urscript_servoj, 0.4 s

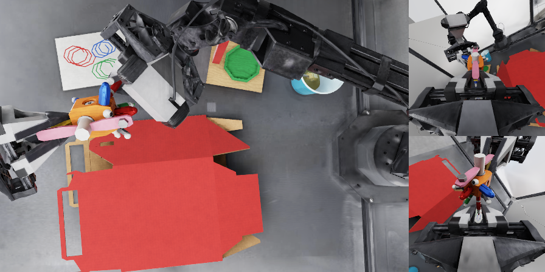R joints -22 13 -14 34 57 -88, 110 78 290, -25 69 -68, 61 66 44, 12. L joints -11 -45 53 84 30 -54, 49 143 321, 34 -92 -18, -80 -19 -57, 12. Camera 1 -9 867, 6 -7 -100, -2 -100 7
servoj([-0.3851, 0.2201, -0.2423, 0.5886, 0.9970, -1.5445]) # right
rq_move(203) # right
servoj([-0.1859, -0.7899, 0.9313, 1.4657, 0.5236, -0.9342]) # left
rq_move(202) # left

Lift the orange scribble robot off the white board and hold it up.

servoj([-0.3838, 0.2201, -0.2423, 0.5872, 0.9954, -1.5446]) # right
rq_move(255) # right
servoj([-0.1857, -0.7930, 0.9421, 1.4692, 0.5334, -0.9315]) # left
rq_move(255) # left
